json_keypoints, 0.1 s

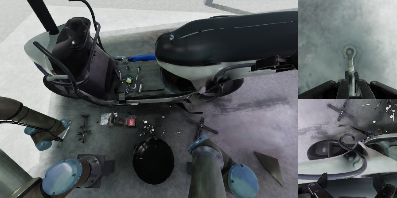R 375 -415 792, 47 0 -88, 1 100 1, 88. L 192 801 54, -10 2 -99, 26 97 -1, 11. Camera 73 2 1131, 45 2 -89, 2 -100 -1
{"right": {"points": [318.2, -415.4, 898.1, 374.6, -469.0, 792.1, 375.4, -361.4, 792.7]}, "left": {"points": [204.4, 798.1, 173.7, 196.0, 815.6, 54.3, 188.0, 785.9, 54.4]}}

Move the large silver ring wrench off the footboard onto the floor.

{"left": {"points": [202.6, 799.0, 170.9, 192.7, 811.5, 51.5, 187.5, 792.2, 51.6]}}
